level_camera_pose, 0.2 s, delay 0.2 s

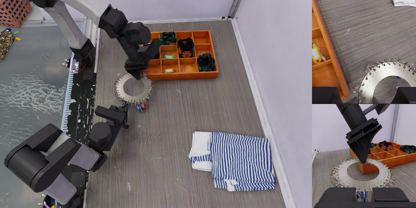R -119 762 372, 34 8 94, 94 1 -34, 1. L -75 740 511, 42 86 -30, -35 -16 -92, 26. Camera 832, 0 89 45, 100 0 0
R470691343534508594594501466001 L481685378542586470465484408026

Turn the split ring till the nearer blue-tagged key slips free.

R470689342533506594594500467000 L481685377542585469465484408000
